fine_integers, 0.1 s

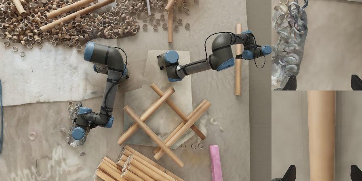R -151 -904 40, 1 0 -100, -30 -95 -1, 87. L -366 560 263, 0 0 -100, 4 -100 0, 87. Camera -211 247 1663, 1 -7 -100, -25 -96 7
-15128,-90355,3976,-30996,4765,-165,8695,-36566,56003,26337,-31397,-599,-19,8742

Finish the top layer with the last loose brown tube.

-15007,-90307,2000,-30972,4781,-163,8748,-36560,56005,26335,-31396,-597,-51,8760
